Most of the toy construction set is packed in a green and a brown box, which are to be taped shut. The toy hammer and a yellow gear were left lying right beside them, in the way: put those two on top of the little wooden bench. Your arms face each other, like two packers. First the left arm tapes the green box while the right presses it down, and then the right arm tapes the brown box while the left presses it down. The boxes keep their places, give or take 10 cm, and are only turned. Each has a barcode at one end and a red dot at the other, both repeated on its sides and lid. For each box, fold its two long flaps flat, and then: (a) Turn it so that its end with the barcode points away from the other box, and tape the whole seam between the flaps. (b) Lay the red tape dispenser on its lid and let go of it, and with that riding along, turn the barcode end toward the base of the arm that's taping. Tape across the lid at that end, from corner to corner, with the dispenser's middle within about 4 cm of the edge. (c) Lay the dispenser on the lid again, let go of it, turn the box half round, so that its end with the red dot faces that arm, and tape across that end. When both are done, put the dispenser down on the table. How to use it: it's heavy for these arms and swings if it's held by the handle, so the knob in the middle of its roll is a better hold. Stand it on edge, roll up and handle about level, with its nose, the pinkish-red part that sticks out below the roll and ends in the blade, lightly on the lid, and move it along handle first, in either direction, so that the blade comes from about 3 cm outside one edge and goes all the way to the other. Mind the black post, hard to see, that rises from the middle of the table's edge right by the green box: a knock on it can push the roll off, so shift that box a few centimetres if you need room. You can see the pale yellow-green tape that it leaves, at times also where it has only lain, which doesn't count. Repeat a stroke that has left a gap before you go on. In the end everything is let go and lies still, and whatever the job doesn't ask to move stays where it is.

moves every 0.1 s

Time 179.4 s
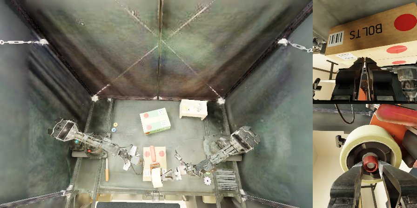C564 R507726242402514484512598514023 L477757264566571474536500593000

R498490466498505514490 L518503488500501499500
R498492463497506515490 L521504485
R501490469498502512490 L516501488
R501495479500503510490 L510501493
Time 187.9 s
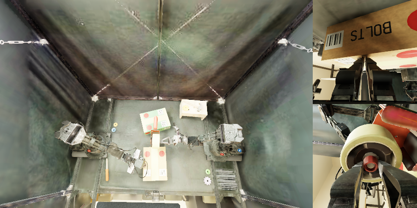C564 R505739296400495497495599513023 L483762259567569473537500593000

R496468493494499494490 L495492502501500503514
R493465488490499492490 L495486502501500502505
R490471481488499488490 L490482504501501503510
R488477476487498486490 L486478505502501503506
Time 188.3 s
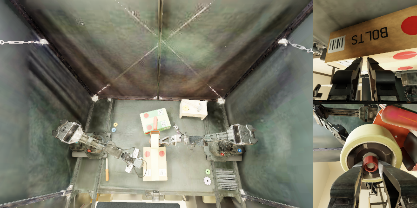C564 R504732294400507498506600503023 L479762261563573475537499593006

R487482475486499485490 L482480506502499505518
R487484477487499485490 L480484508502499506513
R487485477487500485490 L480487507503501507517
R488485477488501485490 L479491508503501507511
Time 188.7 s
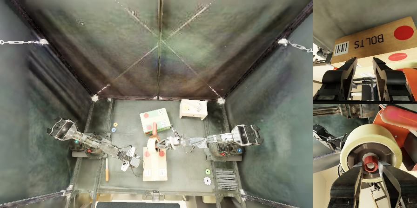C564 R500732286405531495531594485023 L470758264555581478537500593030

R488484476488502485490 L479493508503500508516
R488484476488502485490 L480494508503500508511
R488483476488503484490 L480495508503500508514
R488486477489504483490 L481494508503500508509
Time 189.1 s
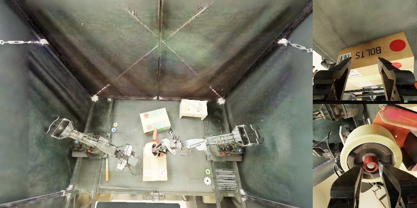C564 R497730279413549493549582470023 L462758267545588482537500593047

R489490478491504483490 L481494507503500508509
R489491478492504483490 L482494506503500508506
R489492478492505482490 L483494506503500508500
R489492478492506481490 L484493506503501508500
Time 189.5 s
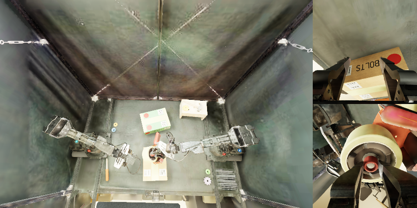C564 R494730273426567492564565459023 L453759271533594487537500593053

R490494478493507481490 L486492505502501507500
R490494478494507482490 L487491504502500507500
R492497480495508481490 L492491503502500505500
R493499482495508481490 L495491502501500504500
